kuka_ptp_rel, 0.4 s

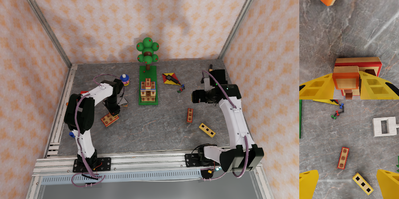R joints 0 67 73 -69 -1 0, 266 -303 224, 45 1 -89, 0 -100 -1, 83. L joints -18 111 76 -63 -7 33, 304 211 34, -8 16 -98, -82 -58 -3, 31. Camera -175 4 956, 52 -3 -85, -5 -100 0

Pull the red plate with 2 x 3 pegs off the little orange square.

R: PTP_REL {A1 10.99, A2 -7.41, A3 -3.30, A4 7.42, A5 7.27, A6 13.10}
R: GRIP(85.2)
L: PTP_REL {A1 -3.14, A2 -5.77, A3 1.45, A4 1.55, A5 -3.79, A6 -7.45}
L: GRIP(0.0)
